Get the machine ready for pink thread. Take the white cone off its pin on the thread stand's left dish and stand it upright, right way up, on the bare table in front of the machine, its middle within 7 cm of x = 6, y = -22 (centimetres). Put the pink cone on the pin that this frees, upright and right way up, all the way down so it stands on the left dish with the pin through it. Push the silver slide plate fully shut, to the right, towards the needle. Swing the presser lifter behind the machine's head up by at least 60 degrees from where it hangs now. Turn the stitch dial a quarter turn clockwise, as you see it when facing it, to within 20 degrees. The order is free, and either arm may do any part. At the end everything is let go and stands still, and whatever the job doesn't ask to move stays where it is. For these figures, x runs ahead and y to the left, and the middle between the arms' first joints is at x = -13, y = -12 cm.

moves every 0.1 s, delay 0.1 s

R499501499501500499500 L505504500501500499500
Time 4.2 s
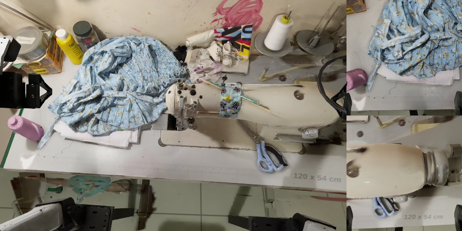C568 R591607300504588547600501490098 L413605311502589546600501493098

R499503498503499498500 L509508501501500498500
R497507494507498494495 L522519501503499495482
R495506491511497491495 L531525503505498492482
R494505489517495486492 L543534504508496489471
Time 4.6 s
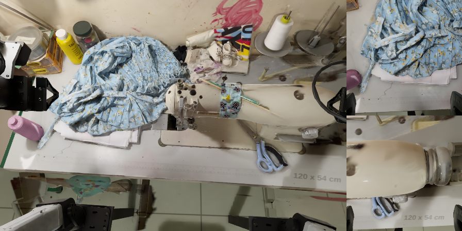C568 R589613297506587549600498492093 L422614310508589545599496490076

R495504491521495483495 L548536509510494487480
R497506492522494481492 L552538513512493486471
R498504495523494481495 L552537518513491485481
R499503497524495480492 L552536520514490484472
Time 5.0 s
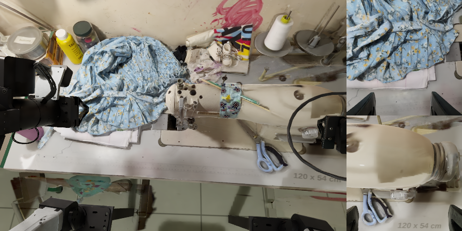C568 R586620290515575565599483497083 L440631308519586547598485488039

R499503497524495480495 L552534521515489483481
R499503497524496480492 L552532522515489483473
R501502497523497480495 L552530523515489483483
R502506499520498478495 L547529524514489485485
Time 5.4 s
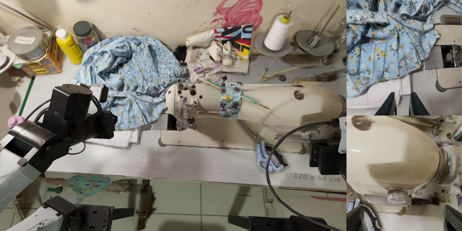C568 R584625287520558579595468500074 L455645308527581552596476488006

R503512501516499477500 L544532523512489486494
R505520503512501475500 L537533522511490489500
R508524503509503474500 L534533521510491491500
R510522504508505475500 L529527520509493493500
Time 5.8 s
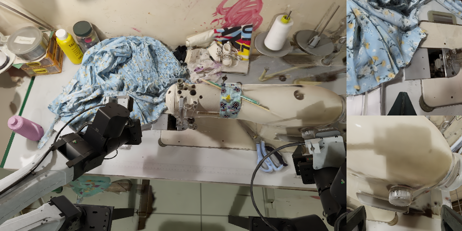C568 R582637287525547585585448503072 L468662310530577556595470491000

R511517504507505477500 L526523518508493494500
R511506504508506482500 L519513515508494494500
R509498503508505487500 L513508513507495495500
R507491503507504492500 L505501510506495496500
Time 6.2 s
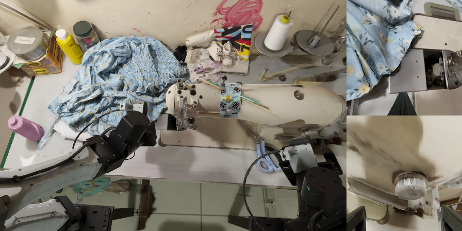C568 R583646287535540585573432502072 L476670312531574559594468491000

R506489502506504496500 L501498508504496497500
R504489501505503498500 L498498505503496499500
R503491501504502499500 L497500503502497500500
R502493501504501499500 L497501502501497500500
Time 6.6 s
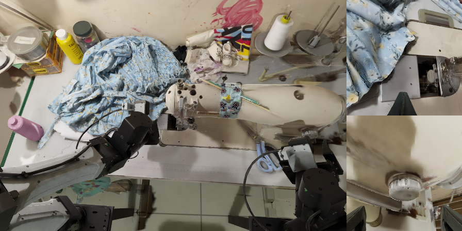C568 R584645288537537585571430499072 L477670314532572562594466492000

R502493501504501499500 L496501503501497500500
R502494501503501500500 L496502502
R501497500 L497502501
L499502500
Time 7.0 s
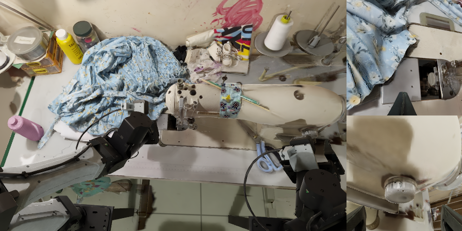C568 R585644288538534586571429497072 L476670314531571563594465493000

hold
hold
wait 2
R501502502 L500503500500500500505
R503505505 L500506500
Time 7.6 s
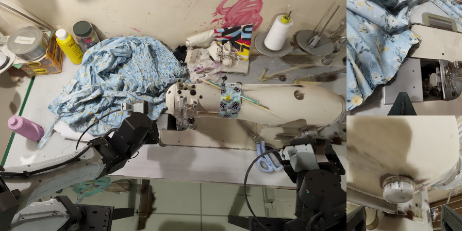C568 R585643288538534586571429496072 L476670314530571563594466494000

R507511511 L499513501
R508515515 L499517501
R504514515499497500500 L500514502
R499509516500494500500 L502510503
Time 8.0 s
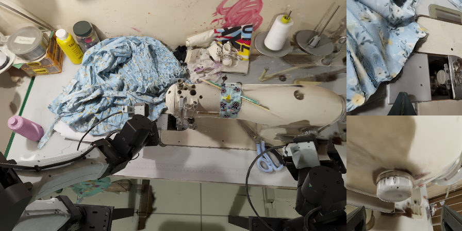C568 R590649290543535583570429494072 L475676314529573562594467495000

R496505517502494501500 L503505504502501498500
R498504515502495501500 L502505504
R498503513502496501500 L501505503
R498501512502496501500 L501505502
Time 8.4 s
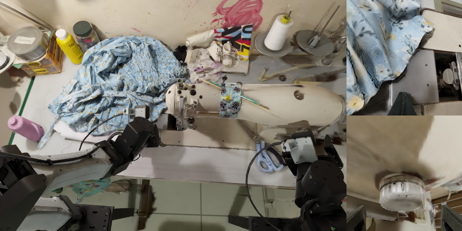C568 R590651293541535584570428496072 L476678314530572563594466494000

R498500512502496501500 L500507500
R498502512501497501500 L499510498
R498502509501497501500 L498510497
R497501508501497501500 L497511496498501502500
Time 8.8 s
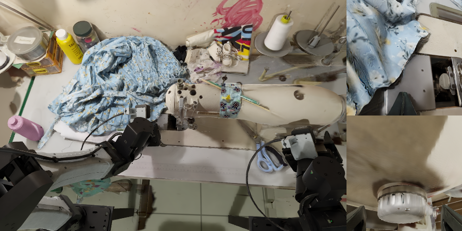C568 R591651296540535585570429496072 L477678316532569565593463493000

R498500507501497501500 L496513494497501503500
R498501505501498501495 L495513493496501503500
R498502504500498501495 L495513493496501504500
R498502502500498501490 L494513492495501504500
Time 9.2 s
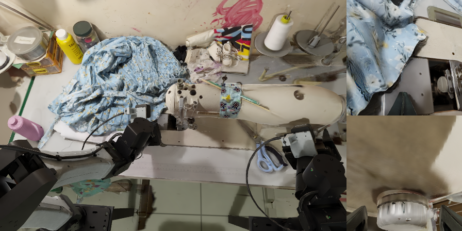C568 R591651297540533585570429495068 L478678316533568566592462493000

R498502502500498501490 L494513492495501504500
R498503501499498501490 L494513492495501504500
R498503501499498501490 L494513492495501504500
R498503501499498500490 L494513492495501504500
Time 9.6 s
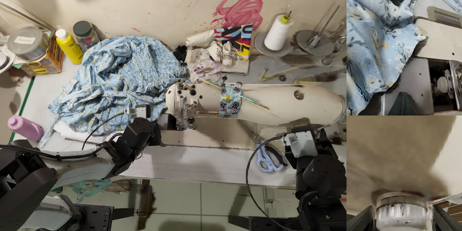C568 R591651298539533586571429495052 L478678316533567566592462493000

R499503501499499500490 L494512492495501504500
R499502500499499500490 L495512492495501504500
R499502500499500500490 L495512493496501503500
R499503500499500500490 L495511493496501503500
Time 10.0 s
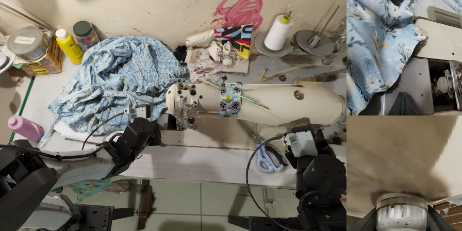C568 R591651298539533586570429495042 L478678316533567566592462493000

R499503500499500500495 L495511493496501503500
R500503500499500500495 L495511493496501503500
R499503500499500500495 L495511493496501503500
R499503500499500500505 L495511493496501503500
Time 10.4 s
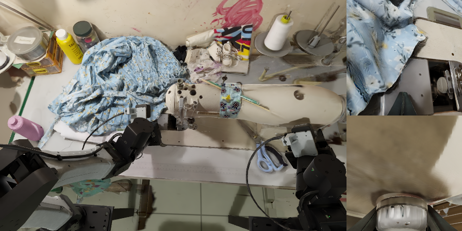C568 R591651298539533586570429495042 L478678316533567567592462493000

R500503500 L495511493496501504500
R499503500 L495511493495501504500
R499503500 L495511492495501504500
R500503500 L495511492495501504500
R500503500 L495511493495501504500
R499503500 L495511492495501504500
R499503500 L495511492495501504500
R500503500 L495511493495501504500
R500503500 L495511493495501504500
R499503500 L495511492495501504500
R499503500 L495511493495501504500
R500503500 L495511493495501504500
R500503500 L495511492495501504500
R499503500 L495511492495501504500
R499503500 L495511492495501504500
R500503500 L495511493495501504500
R500503500 L495511492495501504500
R499503500499499503500 L496511492495501504500
R499503500499500506500 L498511492495501504500
R498503500500499513500 L502511492495501504500
R498503500500499521500 L505511492495501504500
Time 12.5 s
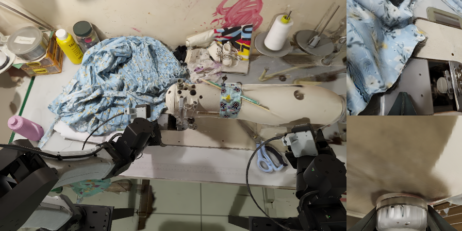C568 R591651298537534587574433495042 L478678316533567567592462492000

R497503500500499527500 L507511493496500504500
R497503500500499530500 L508511493495499504500
R497503500500500530500 L507512493495499504500
R497503500500500530500 L507512493495499504500
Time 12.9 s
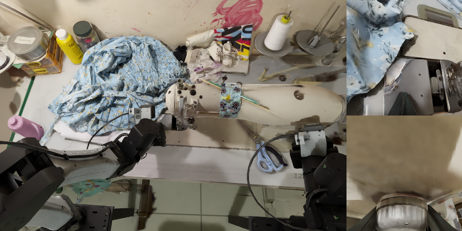C568 R590651298526541588589454495042 L483678316533567567592462492000

R497502499499500529500 L506512493495499504500
R497502499499500527500 L505512493495499504500
R498502499499500521500 L502512493495499504500
R498501499499500519500 L501512493495499504500
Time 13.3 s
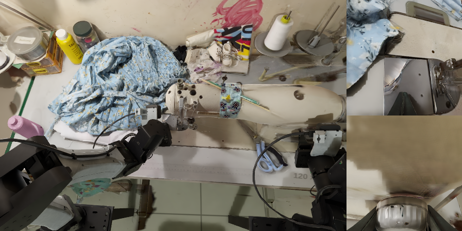C568 R589651298514544589598480495042 L486678316533566567592462492000

R499501499498501519500 L502512492495500504500
R499501499498501519500 L503513492495500504500
R499501499498500522500 L503513492494501504500
R499501499499500525500 L503513492494501504500
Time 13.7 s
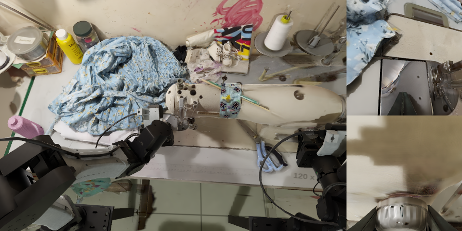C568 R588651298505546589600500495042 L487678316531566568593463493000

R499500499499500527500 L501513491494502503500
R499500499499501527500 L500513490494502503500
R500500499499501527500 L499513490494502503500
R500500499500501527500 L499513490494502503500
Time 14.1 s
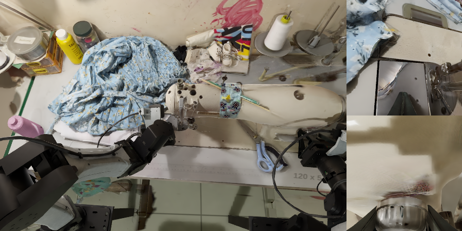C568 R587651298491544589596528496043 L488678317531566568593463494000

R500500499500501528500 L499513490494502503500
R501500499500502528500 L499513490494502503500
R501500499500502527500 L499512490494502503500
R502500499500502526500 L499513490494502503500
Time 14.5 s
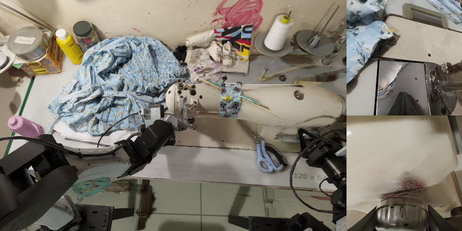C568 R586651298477538590583555497043 L488678317531566568593463494000

R502500499499502521500 L499513490494502503500
R503500499499502516500 L499512490494502503500
R503501499499503509500 L499513490494502503500
R504502499498503505500 L499512490494502503500
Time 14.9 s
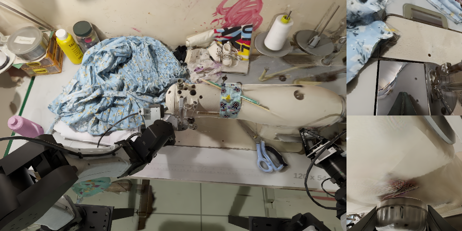C568 R586650298469533589571571498043 L488678317531566568593463494000

R504504499498503502500 L499513490494502503500
R505504499498504501500 L499513490494502504500
R505504500498504501500 L499512490494503504500
R505504499497504501500 L499512490494503503500
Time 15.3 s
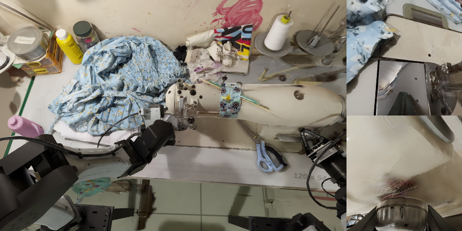C568 R586650298469532590570572498043 L488678317531566569593463494000

R504504499498503500500 L499512490494503503500
R504504499498503500500 L499513490494503503500
R504504499498503500500 L499513490494503503500
R504504499498503500500 L499513490494503503500
R504504499498503500500 L499513490494503503500
R504503499498503500500 L499513490494503503500
R504503499498503500500 L499512490494503503500
R504503499498503500500 L499513490494503503500
R504503499498503500500 L499513490494503503500
R504503499498503500500 L499513490494503503500
R504503499498503500490 L500510489494503503490
R504503499498503500490 L500508488494503503500
R503503499498503500530 L501501484494503503500
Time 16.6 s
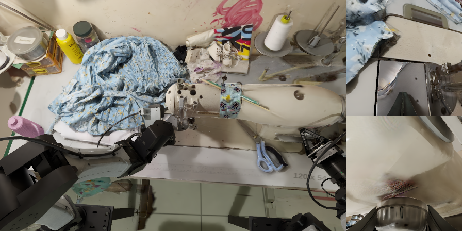C568 R586650298469532590570572498042 L488678317531566569593463494000

R504503499498503500530 L502494480494503503500
R501501499499501500519 L500484474494502503500
R494494500502496500500 L498473473496502502500
R494489494502495501500 L491461475
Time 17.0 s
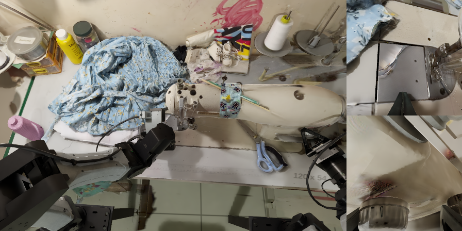C568 R589652297476536590569571490071 L486677307528574561595470493000

R495485488502495500500 L487448481502499496500
R496475481502495497500 L476440492503498495500
R495468477502494495500 L466439500504497495500
R490460481502492489506 L455445504504495498514
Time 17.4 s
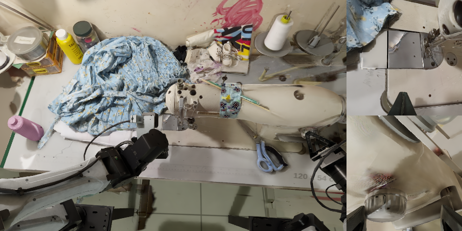C568 R592648292481538591571569486072 L480664303529573561594467495000

R484457486502490485506 L449450503505494502509
R480455494501490479509 L444459497506490507524
R482455499499491475506 L440463494508485511517
R485454503498493471509 L435464493510480513530
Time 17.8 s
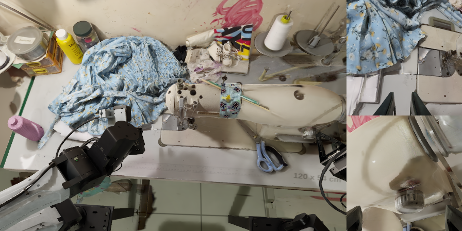C568 R590634290485541590584553490083 L462653302519574565596473503027

R491454504498496470506 L430463494512476515521
R495456504498498469509 L427461495513474514531
R498456505498499468506 L426459496515473514521
R498459514499499471507 L425456496516472514530
